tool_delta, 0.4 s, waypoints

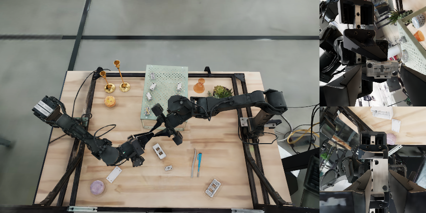R -33 787 241, -81 47 -36, 57 46 -68, 20. L -49 790 236, 83 1 55, -26 89 37, 47. Camera 1022, -1 91 42, 100 1 0

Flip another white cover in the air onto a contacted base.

R503500493500500500480 L503500484500500500501
